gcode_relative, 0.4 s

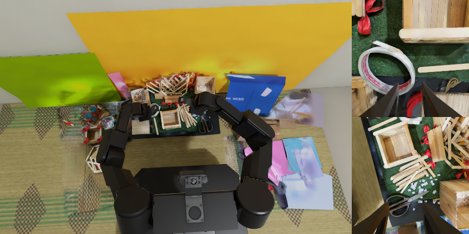R 470 -54 244, 18 27 -94, 97 -23 12, 43. L 519 190 60, 16 -37 -92, -99 -9 -14, 30. Camera 58 57 1240, 35 -2 -94, -6 -100 0

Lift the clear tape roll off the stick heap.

T1 G91 G1 X-0.5 Y-0.3 Z1.0 A0.2 B0.0 C-0.7 S41.9
T2 G91 G1 X-0.6 Y-0.2 Z0.9 A0.1 B-0.2 C0.2 S29.6
